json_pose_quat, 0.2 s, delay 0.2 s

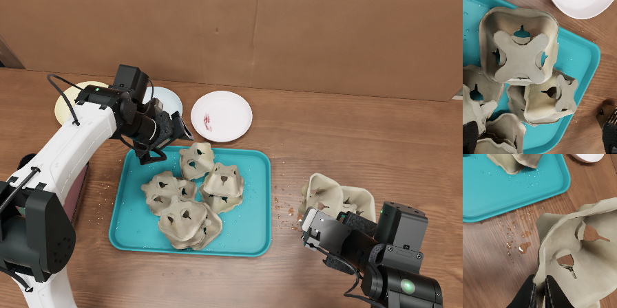R 253 -226 201, 59 31 -75, 80 -36 48, 8. L 432 103 156, 14 -52 -84, 37 -76 53, 85. Camera 51 -42 847, 47 2 -88, 7 -100 2
{"right": {"position": [0.253, -0.226, 0.201], "rotation": [0.056, 0.747, 0.561, 0.352], "gripper": 0.008}, "left": {"position": [0.432, 0.103, 0.156], "rotation": [0.280, 0.939, 0.199, 0.014], "gripper": 0.085}}

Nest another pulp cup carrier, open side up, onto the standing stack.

{"right": {"position": [0.279, -0.292, 0.197], "rotation": [0.170, 0.731, 0.628, 0.204], "gripper": 0.000}, "left": {"position": [0.456, 0.105, 0.115], "rotation": [0.204, 0.967, 0.153, -0.012], "gripper": 0.086}}
